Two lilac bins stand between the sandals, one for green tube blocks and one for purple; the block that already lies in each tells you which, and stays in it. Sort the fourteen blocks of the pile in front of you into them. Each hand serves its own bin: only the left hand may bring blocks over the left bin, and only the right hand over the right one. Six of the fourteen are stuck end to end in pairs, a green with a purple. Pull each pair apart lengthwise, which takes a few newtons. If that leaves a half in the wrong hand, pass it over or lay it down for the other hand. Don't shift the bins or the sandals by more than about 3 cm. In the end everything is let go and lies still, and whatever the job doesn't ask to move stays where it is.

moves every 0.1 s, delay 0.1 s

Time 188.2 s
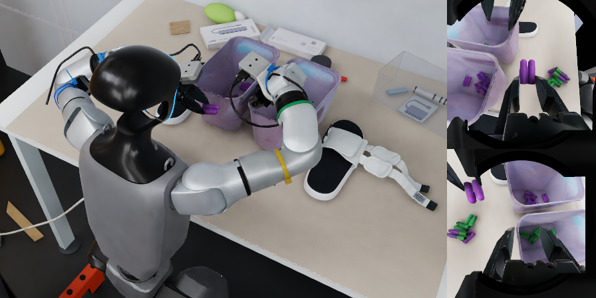C547 R521689464467580550557474578043e539653398 L498689468577563487475512404025e424671464

R463528463492460484500e502506500 L516489547498482501490
R467532464491460483500e501508506 L516496547497481503490
R472535465490461483500 L514505545497480506490
R474535466491460483500 L512511545498480508490
R479539465489461483500 L509517545500479511490
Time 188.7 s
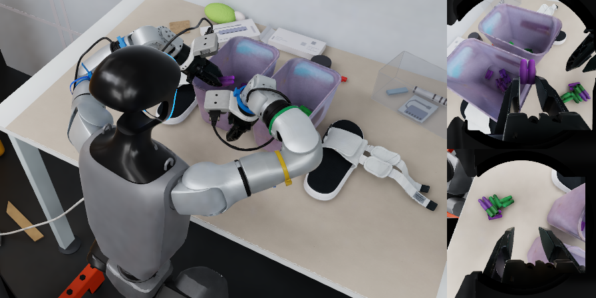C547 R506702448467593516497482598043e539655399 L506688485574567504499506400025e437668467

R481540465490461484500 L508518543502479512490
R484537468491464486500 L505520538504481513490
R488533470492467488500 L503518533506483513490
R494520482495480492500 L499509524505489508490
R498509492498490496500 L499501512503495504490
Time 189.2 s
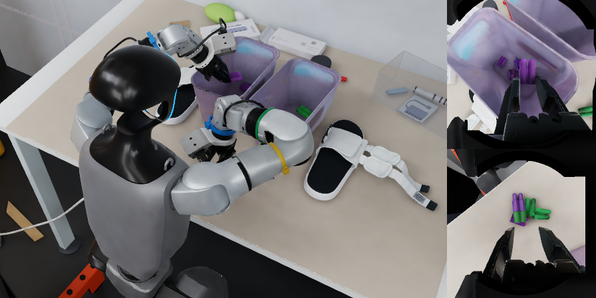C547 R498717434484598490447500585043e537658406 L509697498558579522521512403025e449666466

R500502499 L498496507502498501490
L501494503
L502494502
L502494502
L501495502
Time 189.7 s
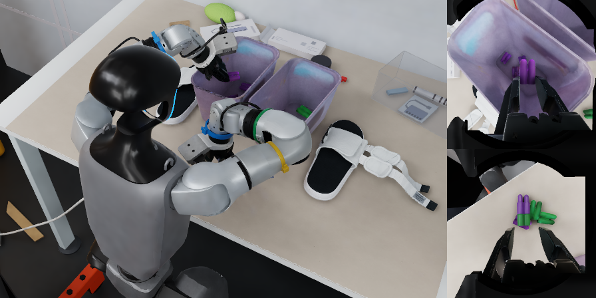C547 R499717434485598490445500584043e536658407 L509697500556579524523513403025e450665466

L501497501
hold
hold
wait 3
R501508499497501498500 L509514509502493501490
R501516497495502497500 L518528518503486502490
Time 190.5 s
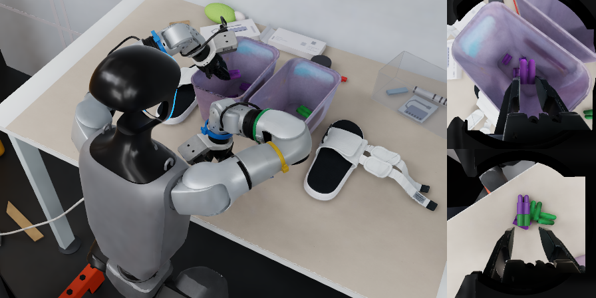C547 R498718434485598489445501583043e536659408 L509697501556579526524514404025e453666465

R503520497495503496500 L512547518503483508490
R504520498497503497500 L494558519503482514490
R502516499 L486553511502488514490
R502513500 L479548507501491514490
R502508500 L481527508501494509490
